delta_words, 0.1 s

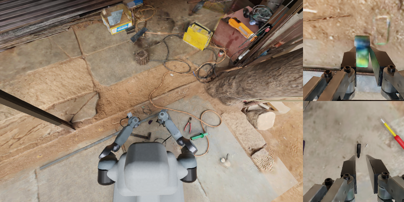R 120 1481 385, 0 100 1, 95 0 -33, 16. L -202 1489 425, -18 94 30, 86 0 51, 18. Camera 1528, 1 91 41, 100 -1 0

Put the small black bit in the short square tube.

R right 2 down 7 away 3 tipnear 4 tipleft 1 open 1 L right 0 close 18
